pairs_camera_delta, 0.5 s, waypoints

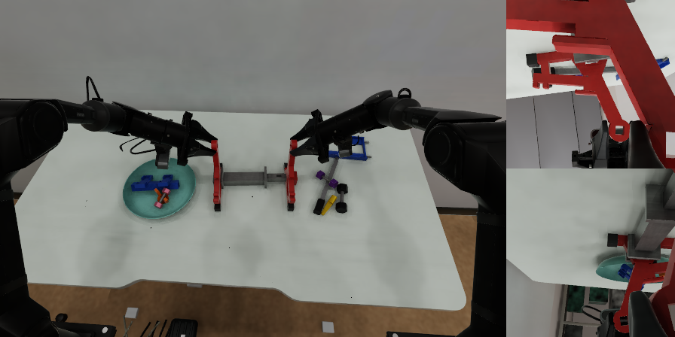R 108 -59 686, -77 31 55, 0 87 -48, 32. L -108 -58 685, 84 24 50, -2 -89 46, 32. Camera 658, 0 -58 -82

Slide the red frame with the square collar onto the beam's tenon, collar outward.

R: position x=-5 y=-2 z=+0 rotation rx=+0.1 ry=+0.6 rz=+0.1 grip=-32 | L: position x=-1 y=+0 z=+0 rotation rx=-0.3 ry=-0.2 rz=+0.6 grip=-32
